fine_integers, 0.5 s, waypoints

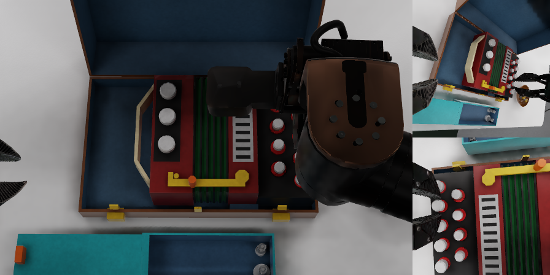R 441 -114 76, 1 -1 -100, 100 -2 1, 24. L 380 248 154, 24 -70 -68, -95 -32 0, 29. Camera 159 0 861, 36 2 -93, 3 -100 -1
44099,-11436,7585,22373,21922,-10,2406,37969,24813,15385,20413,-14706,8961,2904

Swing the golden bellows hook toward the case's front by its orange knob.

43899,-11442,9385,22421,21864,-19,2777,37915,24780,15433,20378,-14867,9014,2966
